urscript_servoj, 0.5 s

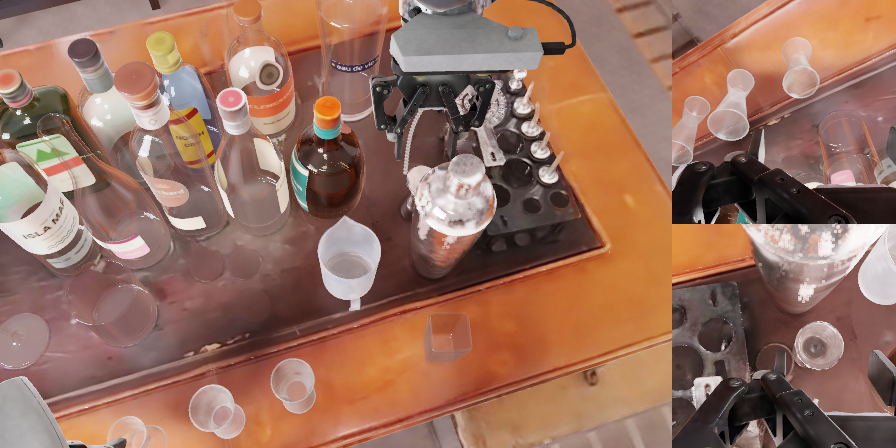R joints 1 30 21 -102 6 108 32, 497 -221 126, -43 13 -89, 25 97 2, 62. L joints -10 -40 -45 -167 -41 147 8, 273 208 190, 26 -14 -96, 48 88 0, 87. Camera 153 -3 761, 40 -12 -91, -29 -96 0
servoj([0.0248, 0.5162, 0.3717, -1.7743, 0.1027, 1.8807, 0.5612]) # right
rq_move(75) # right
servoj([-0.1827, -0.6997, -0.7871, -2.9127, -0.7167, 2.5637, 0.1467]) # left
rq_move(1) # left

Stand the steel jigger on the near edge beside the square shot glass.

servoj([0.0292, 0.5036, 0.3690, -1.7921, 0.0784, 1.8920, 0.5785]) # right
rq_move(73) # right
servoj([-0.1821, -0.7030, -0.7877, -2.9127, -0.7179, 2.5618, 0.1475]) # left
rq_move(0) # left
